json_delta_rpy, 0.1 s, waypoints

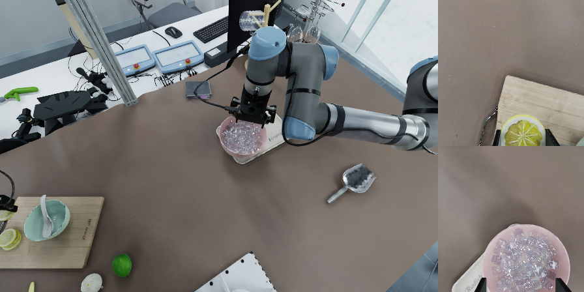R 453 -330 216, 0 0 -100, 74 67 0, 87. L 661 531 80, -1 0 -100, -27 -96 0, 58. Camera 153 -21 799, 42 -26 -87, -52 -85 0

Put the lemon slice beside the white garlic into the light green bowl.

{"right": {"position": {"x": 0.1, "y": 0.2, "z": 0.1}, "rotation": {"roll": 0.2, "pitch": -0.2, "yaw": -0.1}, "grip": 1.00}, "left": {"position": {"x": -0.4, "y": 2.0, "z": 4.8}, "rotation": {"roll": 0.3, "pitch": -0.4, "yaw": 0.1}, "grip": 0.20}}
